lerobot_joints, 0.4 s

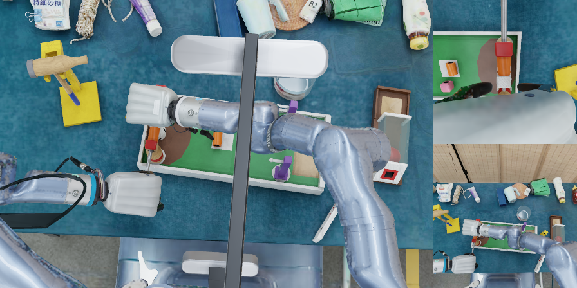R joints 102 -86 6 -67 -100 21 13, 399 161 155, 0 0 -100, 8 100 0, 38, tips -7 93 120, -23 122 145, -25 79 89, -39 79 74, -58 82 68. L joints -55 -51 15 -103 136 58 14, 230 174 132, 0 4 -100, -9 -100 -4, 25, tips 3 96 120, 24 117 144, 24 77 86, 39 75 74, 56 75 66. Camera 32 7 1244, 28 2 -96, 6 -100 0
{"right_j1.pos": 101.8, "right_j2.pos": -86.5, "right_j3.pos": 6.3, "right_j4.pos": -67.1, "right_j5.pos": -100.0, "right_j6.pos": 21.5, "right_j7.pos": 12.8, "right_grip.pos": 37, "right_thumb_x.pos": -7.2, "right_thumb_y.pos": 92.7, "right_thumb_z.pos": 120.1, "right_index_x.pos": -22.7, "right_index_y.pos": 121.5, "right_index_z.pos": 145.0, "right_middle_x.pos": -24.7, "right_middle_y.pos": 79.1, "right_middle_z.pos": 88.6, "right_ring_x.pos": -39.0, "right_ring_y.pos": 79.1, "right_ring_z.pos": 73.7, "right_little_x.pos": -57.5, "right_little_y.pos": 82.1, "right_little_z.pos": 67.9, "left_j1.pos": -54.7, "left_j2.pos": -51.0, "left_j3.pos": 14.8, "left_j4.pos": -102.7, "left_j5.pos": 136.1, "left_j6.pos": 57.8, "left_j7.pos": 14.5, "left_grip.pos": 25, "left_thumb_x.pos": 3.0, "left_thumb_y.pos": 96.1, "left_thumb_z.pos": 120.1, "left_index_x.pos": 23.8, "left_index_y.pos": 117.3, "left_index_z.pos": 143.5, "left_middle_x.pos": 24.1, "left_middle_y.pos": 77.3, "left_middle_z.pos": 86.3, "left_ring_x.pos": 39.5, "left_ring_y.pos": 74.9, "left_ring_z.pos": 74.3, "left_little_x.pos": 56.3, "left_little_y.pos": 75.4, "left_little_z.pos": 65.9}

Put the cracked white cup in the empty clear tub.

{"right_j1.pos": 99.7, "right_j2.pos": -91.2, "right_j3.pos": 6.5, "right_j4.pos": -63.5, "right_j5.pos": -99.8, "right_j6.pos": 22.4, "right_j7.pos": 10.3, "right_grip.pos": 0, "right_thumb_x.pos": -5.8, "right_thumb_y.pos": 96.6, "right_thumb_z.pos": 114.3, "right_index_x.pos": -22.3, "right_index_y.pos": 113.3, "right_index_z.pos": 142.7, "right_middle_x.pos": -24.7, "right_middle_y.pos": 79.1, "right_middle_z.pos": 88.6, "right_ring_x.pos": -39.0, "right_ring_y.pos": 79.1, "right_ring_z.pos": 73.7, "right_little_x.pos": -57.5, "right_little_y.pos": 82.1, "right_little_z.pos": 67.9, "left_j1.pos": -54.7, "left_j2.pos": -51.0, "left_j3.pos": 14.8, "left_j4.pos": -102.7, "left_j5.pos": 136.0, "left_j6.pos": 57.7, "left_j7.pos": 14.5, "left_grip.pos": 0, "left_thumb_x.pos": 3.0, "left_thumb_y.pos": 96.0, "left_thumb_z.pos": 120.3, "left_index_x.pos": 23.8, "left_index_y.pos": 117.0, "left_index_z.pos": 143.4, "left_middle_x.pos": 24.1, "left_middle_y.pos": 77.3, "left_middle_z.pos": 86.3, "left_ring_x.pos": 39.5, "left_ring_y.pos": 74.9, "left_ring_z.pos": 74.3, "left_little_x.pos": 56.3, "left_little_y.pos": 75.4, "left_little_z.pos": 65.9}
